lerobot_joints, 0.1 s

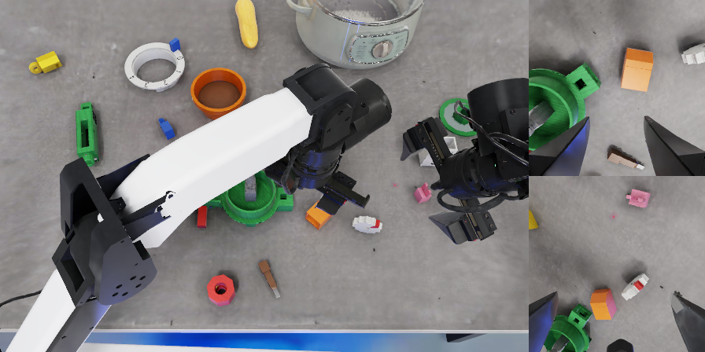R joints 10 76 64 -56 -9 72, 289 -224 144, 30 21 -93, -82 -45 -36, 88. L joints -54 132 131 -84 -3 -21, 287 -64 108, 5 -3 -100, -53 -85 -1, 43. Camera 4 -1 706, 46 0 -89, 3 -100 2
{"right_j1.pos": 10.0, "right_j2.pos": 75.6, "right_j3.pos": 64.2, "right_j4.pos": -56.3, "right_j5.pos": -8.9, "right_j6.pos": 71.8, "right_grip.pos": 99, "left_j1.pos": -54.0, "left_j2.pos": 132.5, "left_j3.pos": 131.2, "left_j4.pos": -83.6, "left_j5.pos": -3.2, "left_j6.pos": -21.3, "left_grip.pos": 49}

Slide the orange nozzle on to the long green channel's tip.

{"right_j1.pos": 7.3, "right_j2.pos": 71.7, "right_j3.pos": 62.8, "right_j4.pos": -56.4, "right_j5.pos": -5.0, "right_j6.pos": 66.9, "right_grip.pos": 100, "left_j1.pos": -54.6, "left_j2.pos": 139.9, "left_j3.pos": 141.6, "left_j4.pos": -87.9, "left_j5.pos": -2.7, "left_j6.pos": -16.9, "left_grip.pos": 50}
